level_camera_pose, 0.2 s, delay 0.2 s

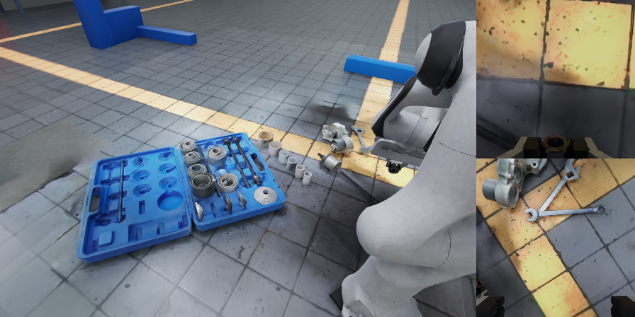R 746 447 829, -1 100 -1, 88 1 47, 78. L 607 634 681, -1 100 0, 90 1 -43, 22. Camera 759, 0 66 75, 100 0 0
R686612457499600499588501547078 L652658420499600500590501457022

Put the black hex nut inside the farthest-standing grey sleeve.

L651658420500600500590500457015
